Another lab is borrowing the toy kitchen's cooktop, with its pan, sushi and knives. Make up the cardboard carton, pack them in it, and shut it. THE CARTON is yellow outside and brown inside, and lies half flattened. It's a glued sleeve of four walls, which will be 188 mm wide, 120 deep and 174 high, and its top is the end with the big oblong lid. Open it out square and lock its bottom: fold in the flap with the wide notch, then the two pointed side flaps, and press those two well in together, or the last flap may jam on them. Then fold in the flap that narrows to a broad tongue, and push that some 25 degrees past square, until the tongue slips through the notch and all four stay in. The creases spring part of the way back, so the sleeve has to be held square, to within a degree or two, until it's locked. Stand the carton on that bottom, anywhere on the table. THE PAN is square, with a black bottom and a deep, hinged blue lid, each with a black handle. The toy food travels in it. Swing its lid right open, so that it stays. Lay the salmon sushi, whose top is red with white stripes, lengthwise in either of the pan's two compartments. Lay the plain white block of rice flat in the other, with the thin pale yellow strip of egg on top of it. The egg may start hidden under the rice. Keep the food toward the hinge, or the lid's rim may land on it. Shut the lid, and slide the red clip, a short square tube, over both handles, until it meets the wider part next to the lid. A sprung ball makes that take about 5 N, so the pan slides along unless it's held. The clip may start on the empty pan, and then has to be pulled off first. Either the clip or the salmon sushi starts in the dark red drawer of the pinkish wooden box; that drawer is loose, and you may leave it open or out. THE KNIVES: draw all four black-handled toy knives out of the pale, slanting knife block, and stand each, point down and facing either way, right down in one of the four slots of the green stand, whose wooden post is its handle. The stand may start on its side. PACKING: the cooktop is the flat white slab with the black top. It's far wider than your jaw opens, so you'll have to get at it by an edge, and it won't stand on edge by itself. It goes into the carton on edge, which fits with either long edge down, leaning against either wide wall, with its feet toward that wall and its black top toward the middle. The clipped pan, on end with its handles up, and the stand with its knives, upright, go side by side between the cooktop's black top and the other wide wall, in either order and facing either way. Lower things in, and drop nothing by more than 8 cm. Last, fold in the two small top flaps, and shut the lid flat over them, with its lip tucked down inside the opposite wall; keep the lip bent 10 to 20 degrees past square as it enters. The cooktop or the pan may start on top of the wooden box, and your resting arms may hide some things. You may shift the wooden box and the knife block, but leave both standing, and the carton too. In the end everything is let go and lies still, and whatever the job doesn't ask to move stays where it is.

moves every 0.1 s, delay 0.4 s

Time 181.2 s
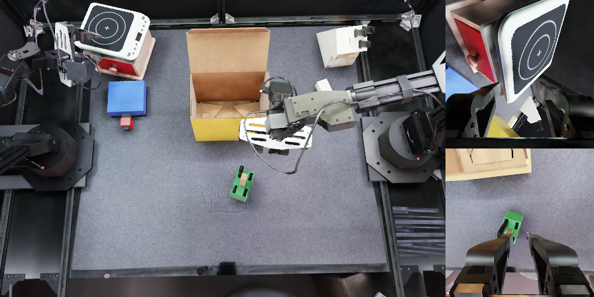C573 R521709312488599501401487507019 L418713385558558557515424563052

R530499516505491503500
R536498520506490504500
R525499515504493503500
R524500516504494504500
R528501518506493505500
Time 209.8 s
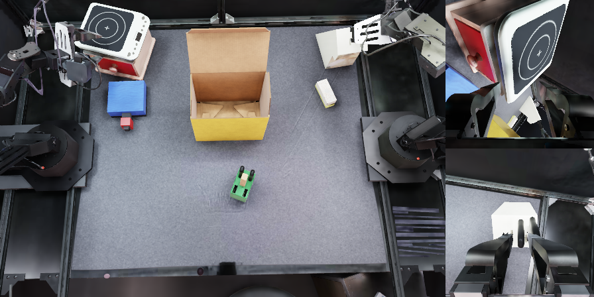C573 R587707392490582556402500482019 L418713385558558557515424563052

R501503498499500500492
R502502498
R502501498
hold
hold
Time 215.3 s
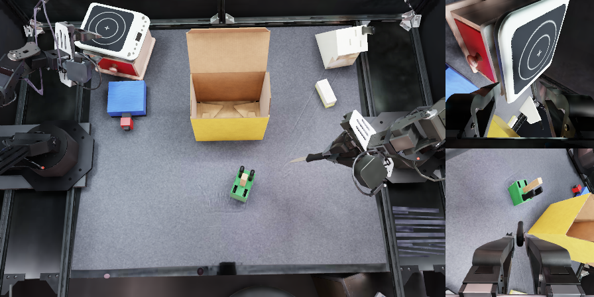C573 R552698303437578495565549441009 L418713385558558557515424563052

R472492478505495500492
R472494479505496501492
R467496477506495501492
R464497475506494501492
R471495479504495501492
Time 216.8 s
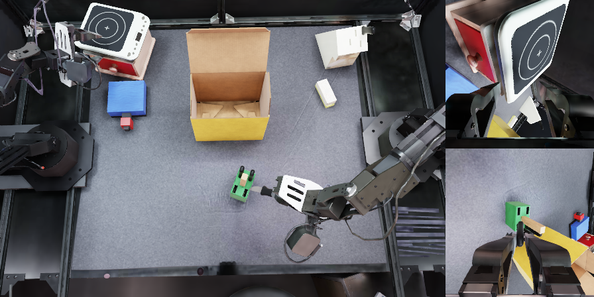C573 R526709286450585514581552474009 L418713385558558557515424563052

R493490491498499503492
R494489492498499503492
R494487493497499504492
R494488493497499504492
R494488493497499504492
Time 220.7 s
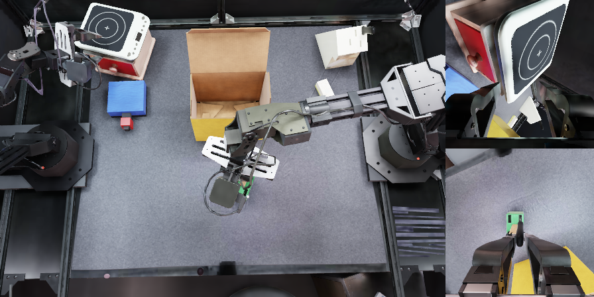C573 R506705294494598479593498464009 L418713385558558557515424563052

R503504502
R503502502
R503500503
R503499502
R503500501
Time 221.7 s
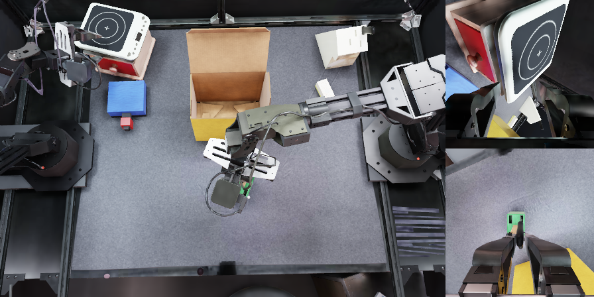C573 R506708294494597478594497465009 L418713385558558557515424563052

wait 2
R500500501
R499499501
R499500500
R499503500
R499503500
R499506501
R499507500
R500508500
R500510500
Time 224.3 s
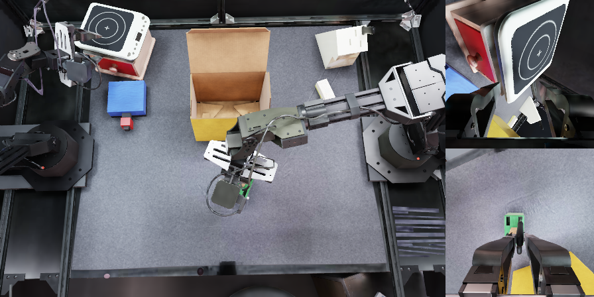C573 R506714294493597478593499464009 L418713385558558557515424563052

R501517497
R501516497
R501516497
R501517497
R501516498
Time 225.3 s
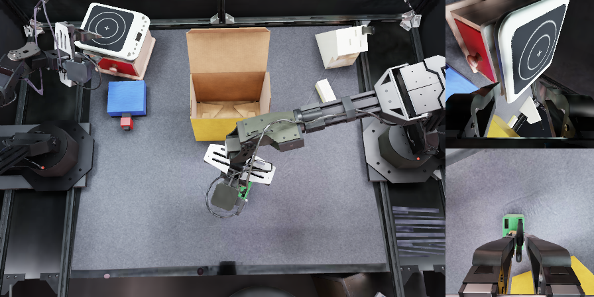C573 R505720294492597477593499464009 L418713385558558557515424563052

R502510498
R502509497
R502509498
R501507498
R500504499
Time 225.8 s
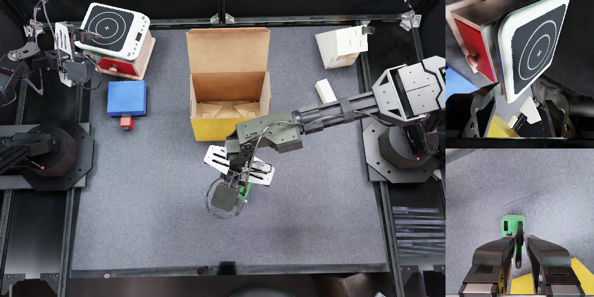C573 R505722294492597477593499464009 L418713385558558557515424563052

R502503498
hold
hold
hold
hold
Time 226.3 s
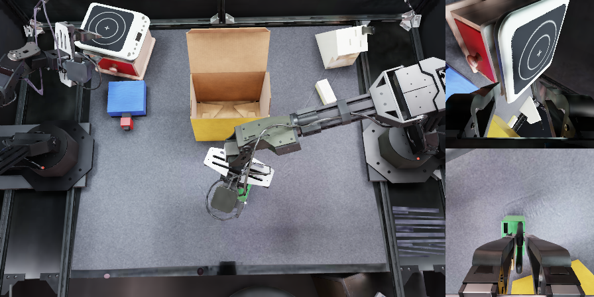C573 R505724293494597478593498464009 L418713385558558557515424563052

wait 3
R500501500499500499514
R500501501499500499510
R500501501500500500507
R499497502
R498497501
R498496502
R499486503499501503500
R499475505499502505500
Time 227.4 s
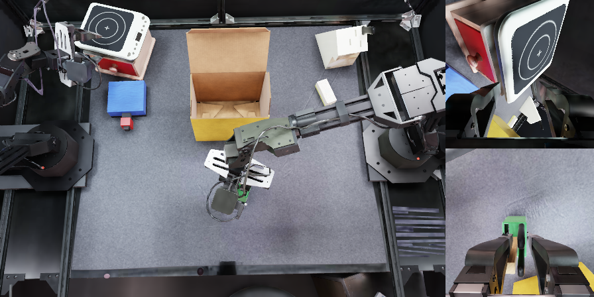C573 R506725293495597478594496465019 L418713385558558557515424563052

R500460508499506509500
R500451509499509511500
R510451517499515510500
R521458525499519508500
R528471530500520505500
R530483530500519503500
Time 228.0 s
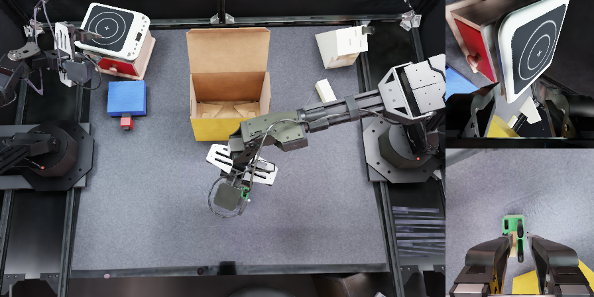C573 R506717294489597477592502462019 L418713385558558557515424563052

R526491525500515501500
R526494525500515501500
R529496527500517501500
R524495524500515501500
R525496524500516501500
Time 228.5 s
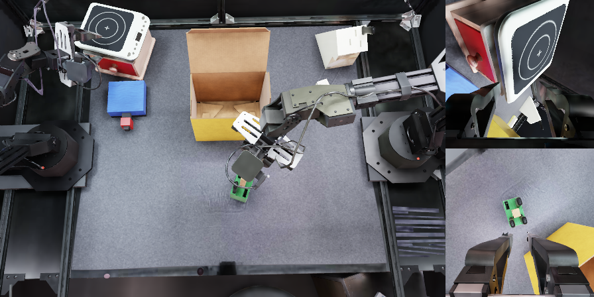C573 R515704305475595481579509439019 L418713385558558557515424563052

R526497526500517502500
R522497522500514502500
R522498524500515502500
R525499526499518502500
R520499521499515502500
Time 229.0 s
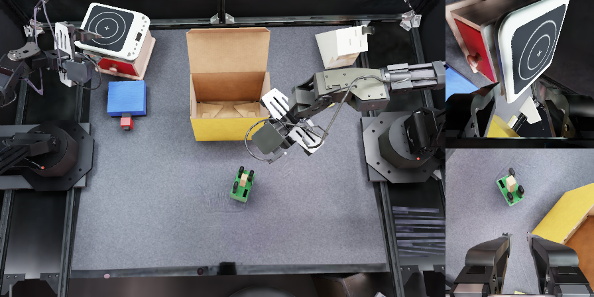C573 R527702315470595487563509423019 L418713385558558557515424563052

R521499523500516503500
R524500524500518504500
R517500519500514503500
R518501521500515503500
R521501523500517504500
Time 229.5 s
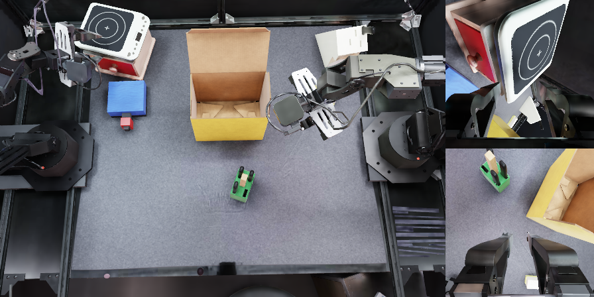C573 R537700325464593494543511411019 L418713385558558557515424563052

R526500528500521505500
R527500529500522505500
R526500527500522505500
R525500527500522506500
R525501526500522506504
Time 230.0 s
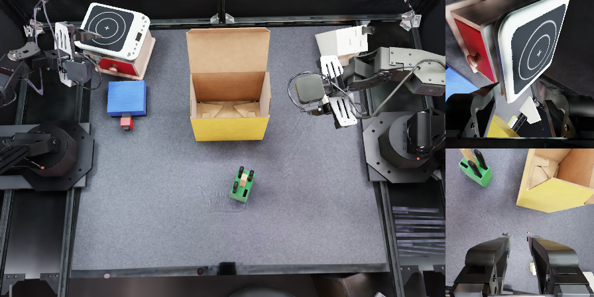C573 R546698335457590503520512403019 L418713385558558557515424563052

R524500526501522506500
R523501526501521505500
R523502526501521505500
R523501526500522505500
R522501525500522505500
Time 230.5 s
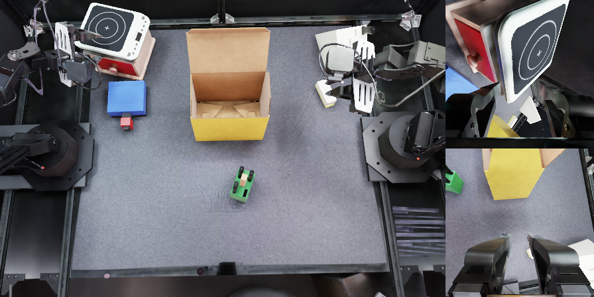C573 R558696346450585518486513402021 L418713385558558557515424563052

R522501525500522505500
R522501525500522505500
R523501525500523504500
R523500525500523504500
R523501525500522503500
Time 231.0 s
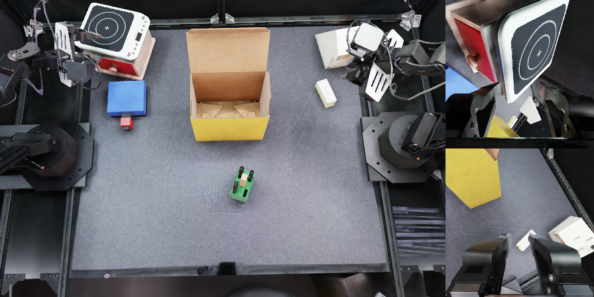C573 R568695357450579535455511411022 L418713385558558557515424563052

R523500526500522503500
R524501526499523503500
R524501526499523503500
R524503526498523503500
R524504527497523502500
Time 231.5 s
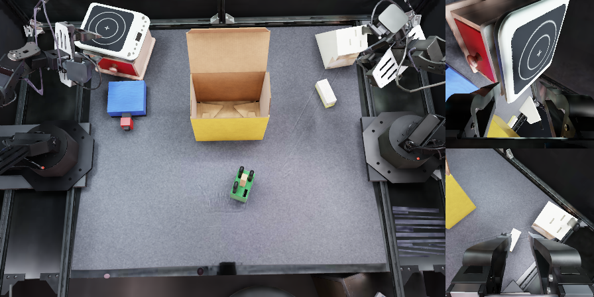C573 R578693367458575551428506431022 L418713385558558557515424563052

R523507528496522501500
R520507526495519500500
R515504522496514500500
R508506519495510499500
R503508517495507498500
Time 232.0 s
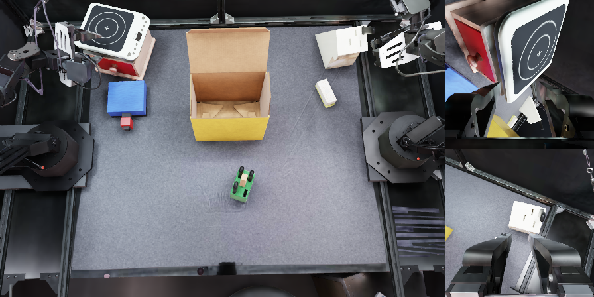C573 R588693377473573562409500459022 L418713385558558557515424563052

R501509515495504498500
R501507514495503498500
R501506513496503498500
R500505512496503498500
R500506512496503498500
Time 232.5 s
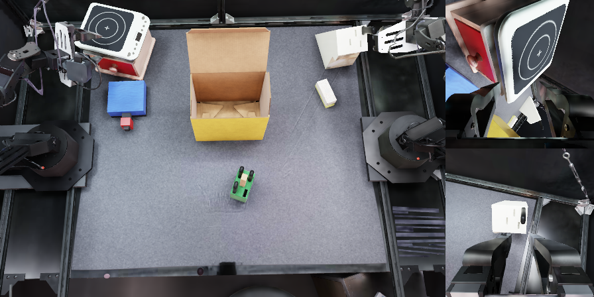C573 R593697384484578560403499476022 L418713385558558557515424563052

R500505512497503498500
R501504510497502499500
R501501508
R500499507
R499499507
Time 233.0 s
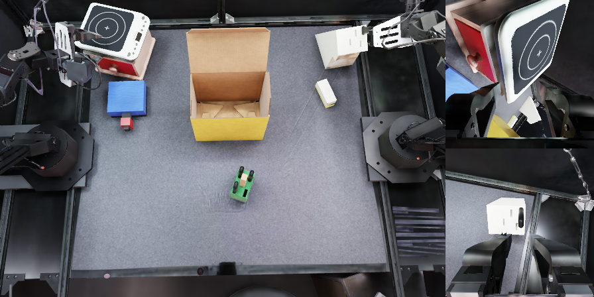C573 R593700387488582556402500479022 L418713385558558557515424563052

R499500506
R499499506
R499498505
R500499503
hold
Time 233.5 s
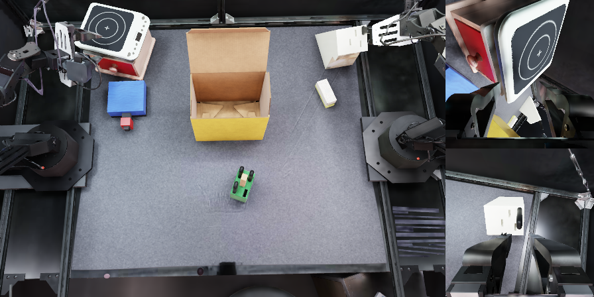C573 R594701388489583555402500480022 L418713385558558557515424563052

hold
hold
hold
hold
hold
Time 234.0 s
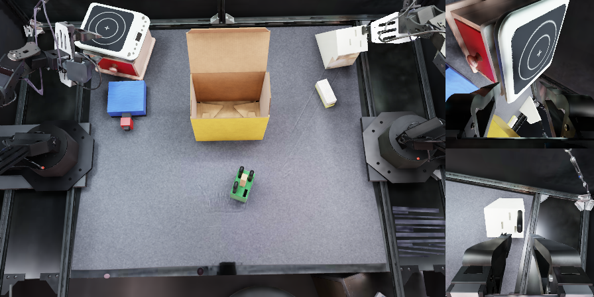C573 R593701389489583555402500480022 L418713385558558557515424563052

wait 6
R500504503
R499509506
R499513507
R499515506
R501514502
R501514501
R501513500
R501513501
R501512500
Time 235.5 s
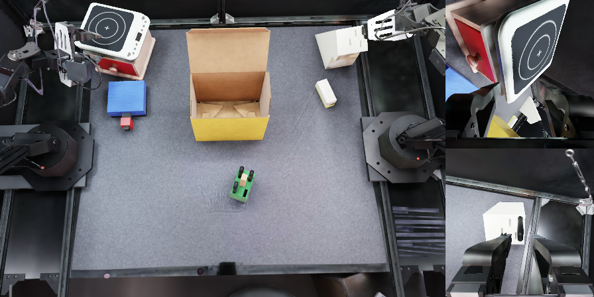C573 R592703392489582556402500480022 L418713385558558557515424563052

R501512499
R501511499
R501509498
R502508497
R501507496
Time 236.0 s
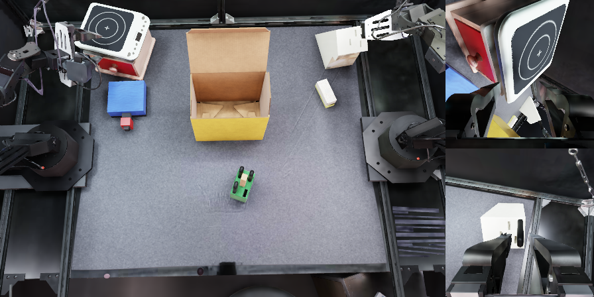C573 R592705394489582556402500480022 L418713385558558557515424563052

R501506496
R501507496499500499478
R502507496499500499478
R501504497499500500490
R500504497499500500491
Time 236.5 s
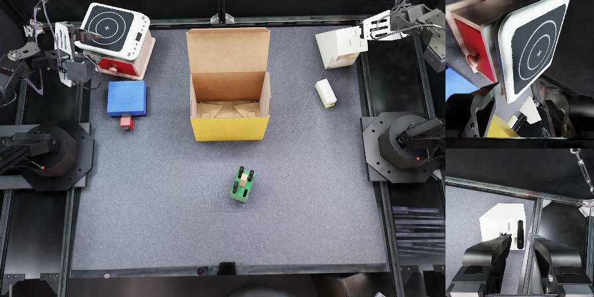C573 R592706395489582556402500480022 L418713385558558557515424563052

R500504497499500500491
R500504497499500499491
R500502498
R500502497
R501502498
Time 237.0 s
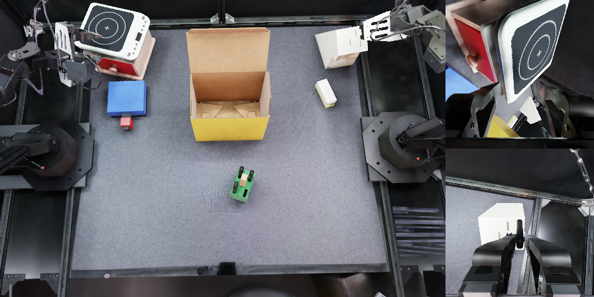C573 R592707395489582556402500481010 L418713385558558557515424563052

R500502498
R500502498
R501502498
R500502498
R501502498
R500502498
R500502498
R501492493504499501491
R501482487509498504491
R502476484513498505491
R501471485514498506491
R501469487515498506491
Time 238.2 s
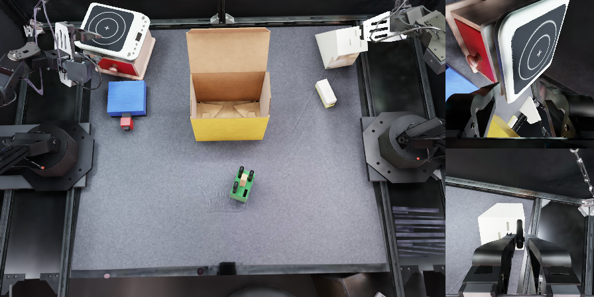C573 R592707394489582557402500481010 L418713385558558557515424563052

R501468487515498506491
R497467485516495505491
R495466484516493504491
R482473485511487501492
R471480488506482497492
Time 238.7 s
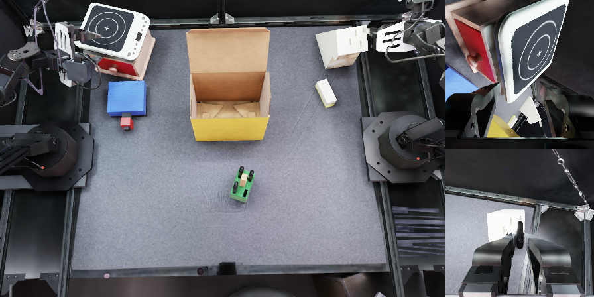C573 R594698387482570569402496479010 L418713385558558557515424563052

R462487492502478494492
R459490496500478492492
R458493499498480490492
R455496500498480489492
R455496497499479489492
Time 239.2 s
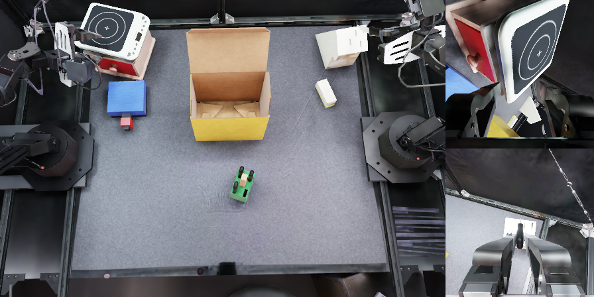C573 R588689380469559574407498462009 L418713385558558557515424563052

R455497494500479489492
R470495496500487494492
R472495490502486495492
R472495485503484495492
R470496473503478495492
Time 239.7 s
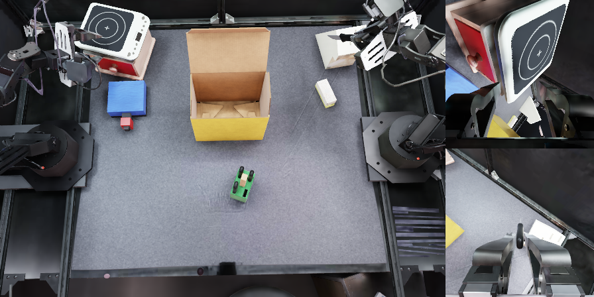C573 R571690377458569560424510436009 L418713385558558557515424563052

R474495467504477496492
R482494463505478498492
R487494461506477499492
R493497460507477500492
R496499461507477500492
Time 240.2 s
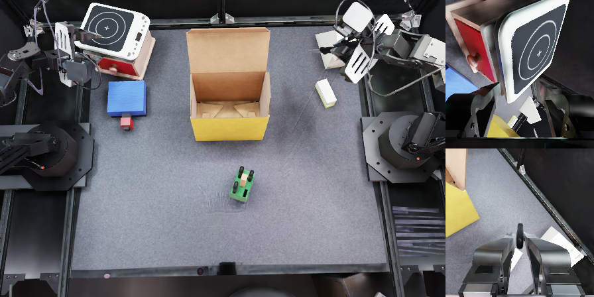C573 R560692369452573549445518419009 L418713385558558557515424563052

R497499461506477500492
R497499462506477500492
R498500462505477500492
R498500462505477501492
R498499464505477501492
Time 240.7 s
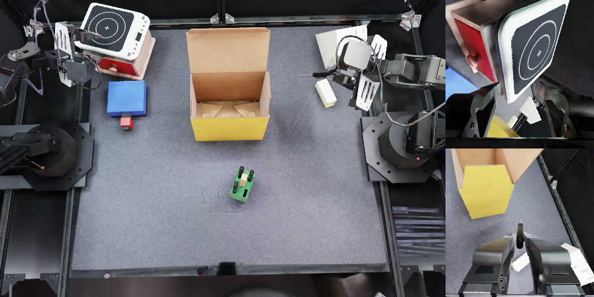C573 R556692351439571536476526407009 L418713385558558557515424563052

R498499464506477500492
R499500464506478499492
R498499463506477499492
R497499463506477499492
R497500464506478498492
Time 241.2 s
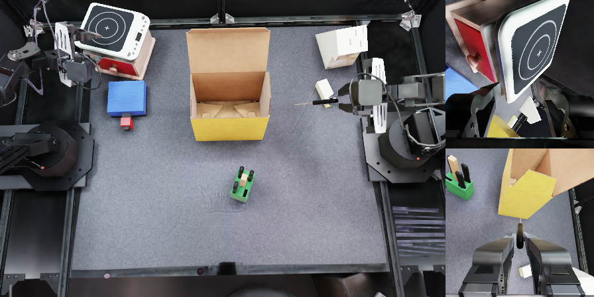C573 R557693335430569518509534406009 L418713385558558557515424563052

R494501462507479496492
R492501461509479495492
R486497461510481495492
R481497460511482495492
R484495473508489497492
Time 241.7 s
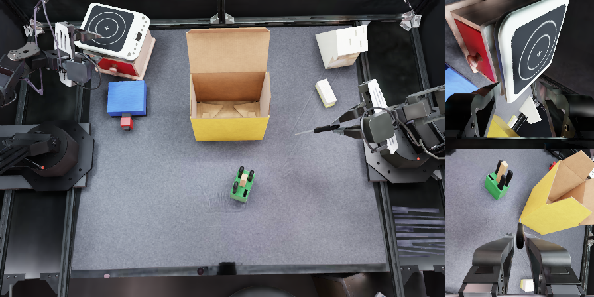C573 R557694319429570500540541418009 L418713385558558557515424563052

R480496474508491497492
R475495473510492496492
R473496472510491496492
R470496474509493497492
R465496476509495498492
